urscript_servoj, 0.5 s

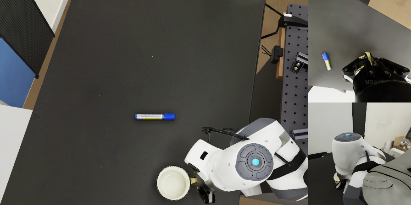R joints 46 23 -8 -143 -7 177 28, 401 308 65, 17 6 -98, -31 95 1, 14. Camera 511 386 989, 5 -30 -95, -99 -17 0
servoj([0.8011, 0.4019, -0.1370, -2.4998, -0.1176, 3.0886, 0.4811])
rq_move(216)

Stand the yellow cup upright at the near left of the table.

servoj([0.8437, 0.4552, -0.1775, -2.4769, -0.1222, 3.1265, 0.5071])
rq_move(254)
